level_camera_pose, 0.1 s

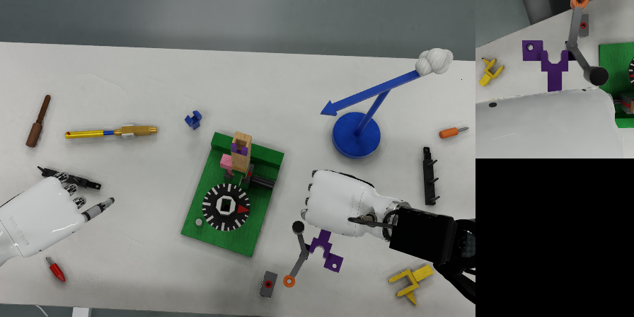R 145 762 138, 4 99 -15, -92 9 38, 15, tips -42 133 182, -43 172 195, -48 131 147, -67 136 137, -87 143 129. L -228 730 135, 28 93 22, 82 -35 44, 90, tips 16 84 192, 13 196 195, 28 130 154, 49 134 148, 71 139 144. Camera 956, 0 96 30, 100 0 0
R536691285504599485408509538015t500500500i500500500m500500500r500500500l500500500 L443682284528593522582465544090t500500500i500500500m500500500r500500500l500500500

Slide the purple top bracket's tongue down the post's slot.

R526680292501599487407506536000 L443682284528593522582465544095t500501500
